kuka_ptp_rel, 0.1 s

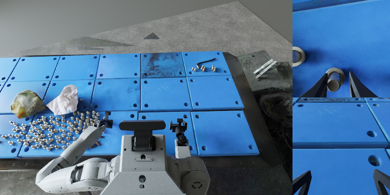R joints 31 -4 -3 125 -5 -27 0, 442 -254 159, 92 0 -40, 0 -100 0, 89. L joints -7 59 -24 -112 74 41 -29, 474 323 83, 51 -10 -85, -17 -99 1, 30. Camera -90 -26 1371, 54 2 -84, 0 -100 -2

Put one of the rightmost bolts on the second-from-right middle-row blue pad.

L: PTP_REL {A1 -0.15, A2 -0.09, A3 0.08, A4 -0.16, A5 0.08, A6 0.17, A7 -0.10}
L: GRIP(17.4)
